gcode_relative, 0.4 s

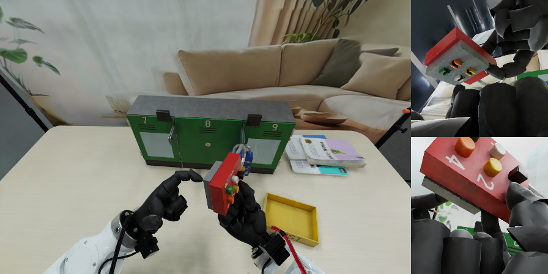R 368 -66 273, 54 2 84, -37 -89 26, 22, tips -4 -136 189, -3 -165 188, -20 -127 109, -5 -129 101, 11 -124 92. L 311 19 273, -37 -73 57, 83 -54 -15, 93, tips -62 75 188, -55 183 194, -34 122 110, -15 126 104, -3 128 97. Camera 161 -12 613, 71 1 -70, 0 -100 -1

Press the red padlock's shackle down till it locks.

T1 G91 G1 X4.1 Y-4.1 Z-3.5 A-10.5 B-0.2 C1.5 S0.0
T1 M100 (index) 0.5 0.9 -0.5
T2 G91 G1 X25.1 Y2.8 Z1.2 A14.5 B-7.7 C-1.7 S94.6
